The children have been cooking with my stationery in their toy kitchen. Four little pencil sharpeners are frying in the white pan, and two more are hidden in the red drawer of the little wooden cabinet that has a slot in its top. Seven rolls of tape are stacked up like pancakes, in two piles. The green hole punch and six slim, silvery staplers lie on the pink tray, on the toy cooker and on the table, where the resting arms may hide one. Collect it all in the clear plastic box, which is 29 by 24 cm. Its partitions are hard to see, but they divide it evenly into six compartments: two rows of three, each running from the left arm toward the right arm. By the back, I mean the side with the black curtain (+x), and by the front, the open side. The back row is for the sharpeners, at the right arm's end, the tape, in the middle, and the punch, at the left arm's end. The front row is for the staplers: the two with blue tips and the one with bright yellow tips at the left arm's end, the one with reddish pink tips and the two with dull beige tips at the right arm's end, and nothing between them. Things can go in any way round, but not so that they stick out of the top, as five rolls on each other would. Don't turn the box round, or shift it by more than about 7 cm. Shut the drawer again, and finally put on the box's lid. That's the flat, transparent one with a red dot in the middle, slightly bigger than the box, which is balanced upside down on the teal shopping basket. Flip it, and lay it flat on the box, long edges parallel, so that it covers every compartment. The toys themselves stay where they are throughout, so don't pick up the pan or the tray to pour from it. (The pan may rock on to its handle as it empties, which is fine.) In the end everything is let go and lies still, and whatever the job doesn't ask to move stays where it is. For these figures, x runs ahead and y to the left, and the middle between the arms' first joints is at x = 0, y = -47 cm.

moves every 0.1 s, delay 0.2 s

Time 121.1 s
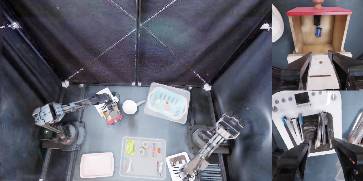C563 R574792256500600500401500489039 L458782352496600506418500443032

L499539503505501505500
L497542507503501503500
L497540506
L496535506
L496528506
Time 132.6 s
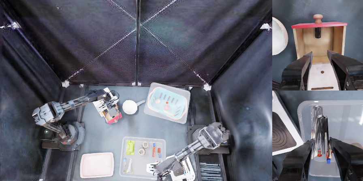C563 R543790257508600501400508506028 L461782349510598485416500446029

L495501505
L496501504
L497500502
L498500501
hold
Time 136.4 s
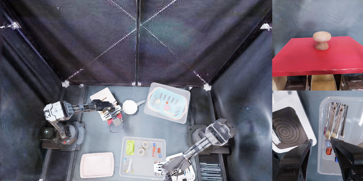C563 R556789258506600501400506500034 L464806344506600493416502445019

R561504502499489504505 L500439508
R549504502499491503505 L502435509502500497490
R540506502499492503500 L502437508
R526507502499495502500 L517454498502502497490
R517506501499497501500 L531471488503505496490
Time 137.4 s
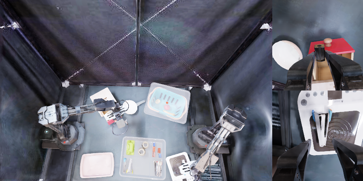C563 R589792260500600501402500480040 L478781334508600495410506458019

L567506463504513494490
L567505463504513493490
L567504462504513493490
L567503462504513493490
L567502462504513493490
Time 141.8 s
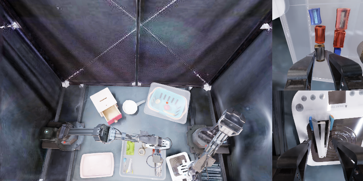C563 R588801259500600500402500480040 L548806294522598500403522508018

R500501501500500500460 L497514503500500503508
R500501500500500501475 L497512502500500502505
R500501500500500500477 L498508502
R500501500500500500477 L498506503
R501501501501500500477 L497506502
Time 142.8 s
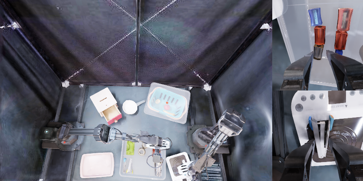C563 R588801259500600500402500481025 L548808294522598499403522508026

R490459498 L485457504501499502500
R479452495497501501490 L482439504501498500500
R456466496497504500490 L467441513504493501500
R438479497498506499490 L453455522507487503500
R426490498498508499490 L440472529510483505491
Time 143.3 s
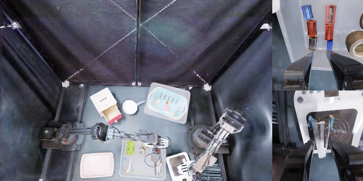C563 R585790260501600502402502480025 L541798296516599501402516506026

R423494498498508499490 L434482532511481506491
R422495498498507499490 L431486533512481507490
R422494498498506499490 L430488534512481508494
R422493498498506499490 L430489536512480508494
R421493498498507499490 L428492537512480508500
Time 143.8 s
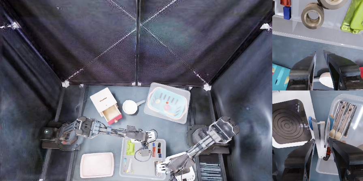C563 R554789260505600501401505490025 L514790308502598519402506481014

R421492497498507499490 L428492537513480508500
R421491498498506499490 L428493536513481509500
R425490499498506500490 L441507532510485507492
R428489499498506500490 L452521528507489506492
R439487498498504501490 L467527527504494503500
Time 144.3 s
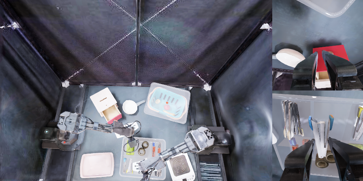C563 R520790260510600501400510500025 L483788323482593533412500452004

R450485498498503501490 L476526527503498501500
R465483498498502502490 L477515533
R475483497498501503490 L475505537
R486482497498501503490 L472500541
R493482497498501503490 L472500542
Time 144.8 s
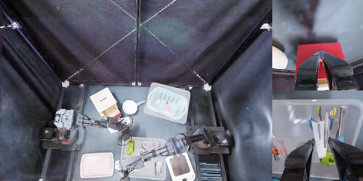C563 R498792261513599501401513507024 L470797335476590535416499446000

R496481497498500504490 L476500536
R496481497498500504490 L480500529
R496481497498500504490 L484501521
R497480497498500504490 L488500516
R498483497498500503490 L492501510
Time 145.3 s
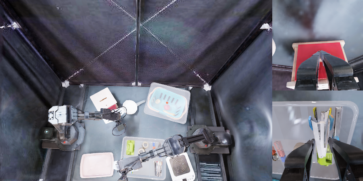C563 R496792261513599500401513507024 L460797350477591535416499445000

R498485499498500503490 L495500505
R498486499 L495501504
R498490499 L494501504
R499496500 L499494498500499501514
L503487491499500500506
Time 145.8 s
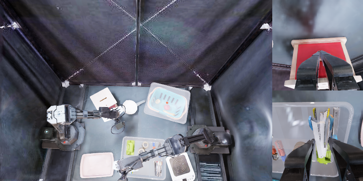C563 R496789260511599499401511507024 L459797352477591535416500446000

L505474491489500494516
L508463492480501486513
L506464497480499485520
L504470500483497487511
L506483498490499492506
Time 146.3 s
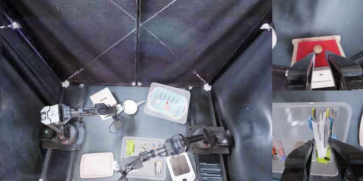C563 R495788260510599498401511507024 L459789350484596522415498447021

L505492497495500496500
L505497497
L506497498
L505497499
L505498499
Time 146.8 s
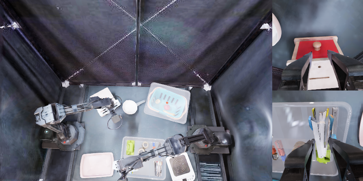C563 R495788260510599498401510507024 L459783350492599509416498445030

L504499499
L502500499
hold
hold
hold
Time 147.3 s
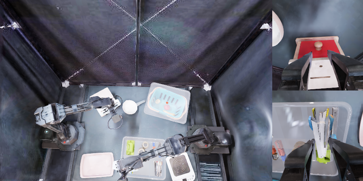C563 R495788260510599498401511507024 L460783350493599509416499445030

R503508502501500500490 L507490493500500499500
R505516504502499500490 L514479486500501498500
R506525504 L526484487502503493500
R506529502 L536494492504504488500
R505529502 L550511502506506479500
R505526502 L560524510507507472500
R504521501 L566529512509509467500
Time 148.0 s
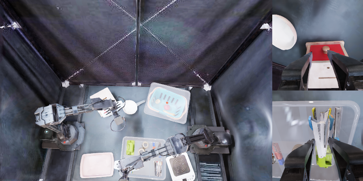C563 R497795261510600499401510507024 L470779346504599512414510449030

R504518501 L568528511511510464500
R504515501 L565518509513510460505
R504514501 L560508506514510458505
R503510501 L546494502515509457505
R503507501 L533485499516507457500
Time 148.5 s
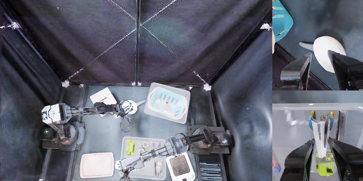C563 R497802261510600499401510507024 L500787352557579523428562468033

R503506501 L518479497514505462500
R504506501 L506476496512503467500
R504506501501500499514 L500481496508502476500
R503505501501500499506 L498487496506501483500
R501503501 L496496497502500492500
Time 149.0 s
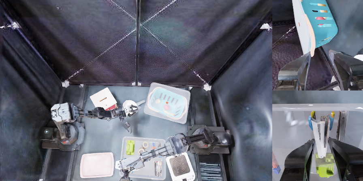C563 R497803261510600499401510507025 L513779352592528528473596493036

R501502500 L496501498500500497500
R500488500 L496504497
R498473500 L496505497
R500455500 L497504498
R503445499 L497505498
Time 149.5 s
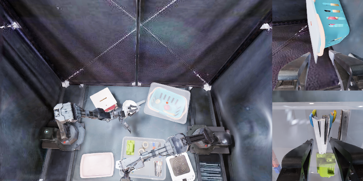C563 R498802262511599500401511507030 L513775352595516528484599497036

R525454498499501502500 L497503498
R546468497499502503500 L498502499
R564480493500502503500
R575489490
R579494491500501501500
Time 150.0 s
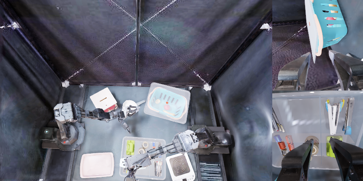C563 R508784263509600500401509509030 L512776351595517528484599497036

R578496493500501501500
R578496495500502501500
R578497495501501501500
R578498494501501501500
R579499496501501500500
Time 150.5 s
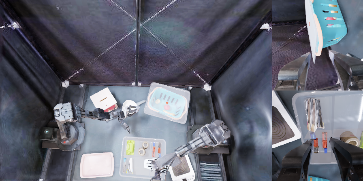C563 R542778261505600499401505513030 L512776351595517528484599496036

R578499496501501500500
R577500496502501500500
R577500496503501500500
R577500497503500499500
R575500498503500499500
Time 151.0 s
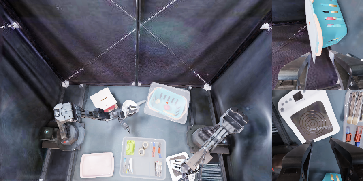C563 R576774259500600498401501517030 L512776351595517528484599496036

R574501499503500499500
R558502499504500499500
R543503499505499500500
R521506500505500500500
R508507500505499500500
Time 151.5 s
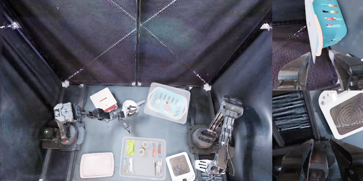C563 R607771258500600496402500520030 L512776351595517528484599496036

R502508500505500499500
R500508500504500499500
R500508499504500499500
R499508499504500499500
R500506499504500499500
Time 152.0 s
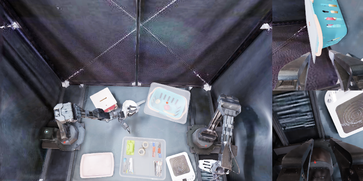C563 R610770259499600497402500519030 L512776351595517528484599496036

R500504499
R500502500
hold
hold
hold
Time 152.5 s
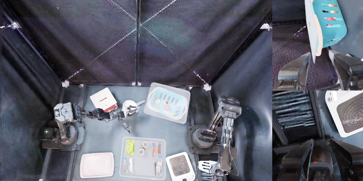C563 R610772259500600500402500519030 L512776351595517528484599496036

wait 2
L512501501501500496500
L524502502502500493500
L532499504503500491500
L533496505503500491500
L529495506503500493500
L525495506503500494500
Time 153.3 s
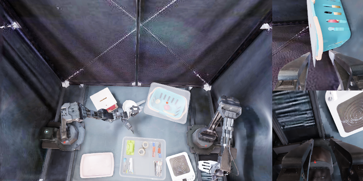C563 R610772259500600501402500519030 L519779352595510528490599497036

L520494504502500495500
L515493503502500496500
L510493501502501497500
L507493501
L505494499
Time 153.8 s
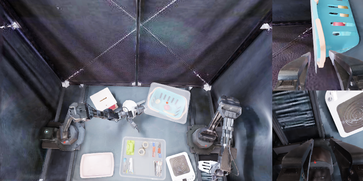C563 R610772259500600501402500519030 L527779354596505529496600499036

L504492500
L503492500
L503492500
L502494500501500499464
L502494500501500499464
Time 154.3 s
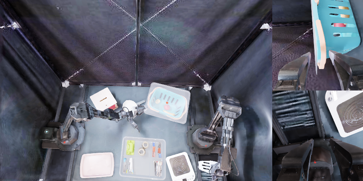C563 R610772259500600501402500519030 L528779354596504528496600500036

L501495500500500499478
L500498500
hold
hold
hold
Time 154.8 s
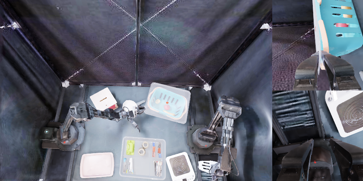C563 R610772259500600501402500519030 L528778355596502528497600500003

L500484499
L499470499
L495451491496502499498
L490438485492503497498
L484434475489506496498
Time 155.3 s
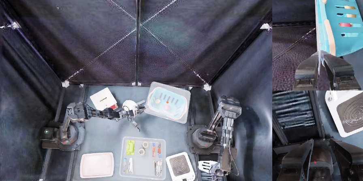C563 R610772259500600501402500519030 L528772354596503528497600499002

L480436471486507496498
L477441467481508496498
L476443465477508496498
L476455464471509497498
L476466464466510499498
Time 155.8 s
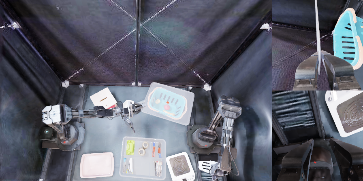C563 R610772259500600501402500519030 L521743344598502519503597475002

L478481468463510501498
L480490471464509501498
L482496472464509502498
L483498472464510502498
L484501473464510502498
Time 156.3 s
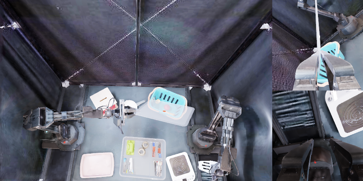C563 R610772259500600501402500519030 L511729329600505503499565424002

L484504474464509503499
L484509476463509505499
L485513477463509507499
L486521479464509510499
L487526481464508512499
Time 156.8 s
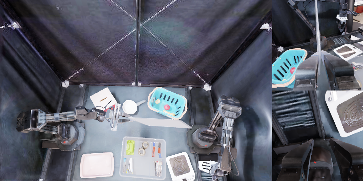C563 R610772259500600501402500519030 L503728316599505486485508401002

L488533484465508515498
L488537485465508516499
L489541485465509517498
L490543486465509518499
L490544485465510518499
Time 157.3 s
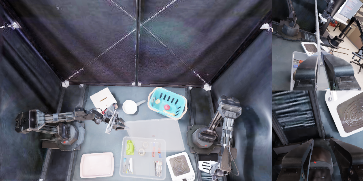C563 R610772259500600501402500519030 L496737306594510468478447418002

L489544485465509518499
L488545485465509518498
L488545485464509518498
L491556490469507516499
L493564494474504514498
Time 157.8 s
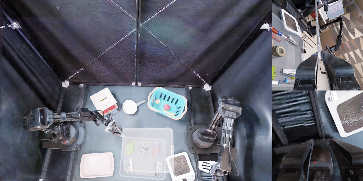C563 R610772259500600501402500519030 L491752297585510448489408463002

L496564499484501510498
L498558502491499507498
L499547504495498505498
L498540504496498504498
L497530503498499503498
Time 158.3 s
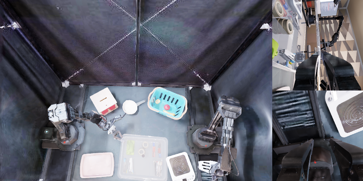C563 R610772259500600501402500519030 L489775294580507441503400493002

L497524502
L498515503
L499509503
L499506504
L499506503
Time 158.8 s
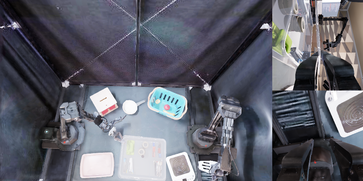C563 R610772259500600501402500519030 L488784294580508441507400496002

L499505503
L499506503
L499504503
L499502502
hold
hold
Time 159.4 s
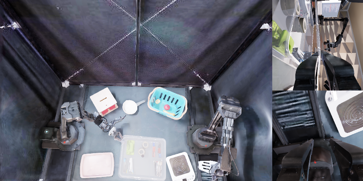C563 R610772259500600501402500519030 L488785295581508441506400495002

L499501499
L499501499
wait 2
L502506496499500500498
L505510493
L507511492
L508509491
L508506493
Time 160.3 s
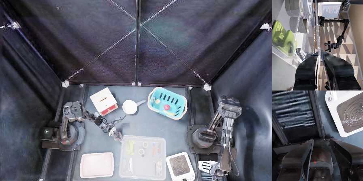C563 R610772259500600501402500519030 L489788295581508442507400496002

L507504494
L505502496
L503501497
L503499497500500499514
L502500497500500500512
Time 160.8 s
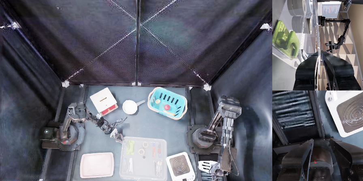C563 R610772259500600501402500519030 L491790293581507442507400497002

L502499497500501500508
L502502497
L502502497
L501502497
L501503498506501508509
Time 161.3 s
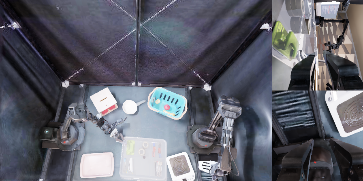C563 R610772259500600501402500519030 L491790293581506442505400497012

L500505498510500515509
L495506501513500518507
L489507506513500517500
L485506509510500514500
L484504512508500511500
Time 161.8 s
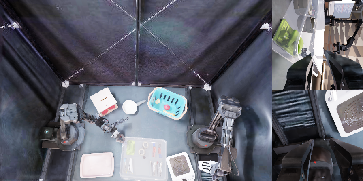C563 R610772259500600501402500519030 L491791293578525443521403486020

L483503514505499507500
L482502516504499505500
L478492519503499505500
L475480521503499504500
L473468522505499505517
